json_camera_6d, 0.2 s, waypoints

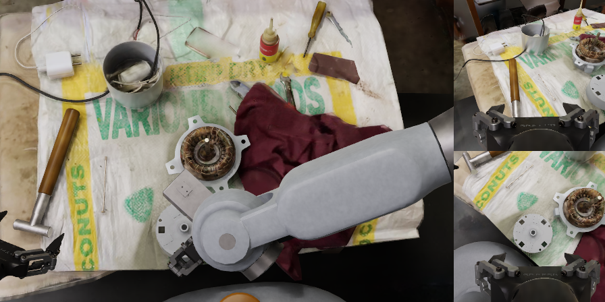R -40 137 1058, -16 17 97, 67 -70 23, 102. L -308 116 1065, 26 -40 88, 93 34 -12, 101. Camera 1175, 0 -32 -95
{"right": {"position": [-0.040, 0.137, 1.058], "rotation": [-0.720, -0.694, -0.002, 0.675, -0.701, 0.232], "gripper": 0.102}, "left": {"position": [-0.308, 0.116, 1.065], "rotation": [0.256, -0.852, -0.457, 0.932, 0.342, -0.116], "gripper": 0.101}}

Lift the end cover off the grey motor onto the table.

{"done": true}
